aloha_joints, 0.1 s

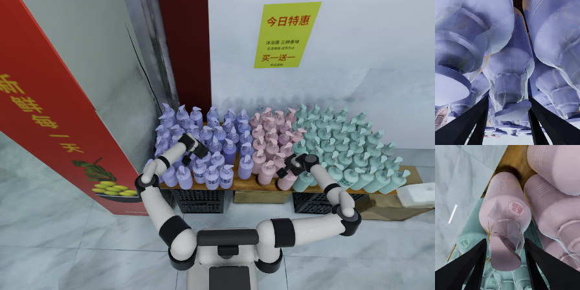R joints -70 79 -73 -98 -20 -15 -64, 408 -387 198, 10 -15 -98, 86 50 1, 47. L joints -76 33 -73 -77 -112 -47 17, 531 98 205, 30 -32 -90, 73 69 0, 48. Camera -126 30 1308, 53 -1 -85, -2 -100 0
[-1.321, 0.573, -1.279, -1.341, -1.957, -0.823, 0.302, 0.53, -1.221, 1.373, -1.273, -1.712, -0.341, -0.259, -1.116, 0.53]

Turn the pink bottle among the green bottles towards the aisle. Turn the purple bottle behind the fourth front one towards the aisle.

[-1.316, 0.560, -1.277, -1.323, -1.967, -0.821, 0.308, 0.24, -1.217, 1.366, -1.276, -1.714, -0.345, -0.249, -1.111, 0.25]
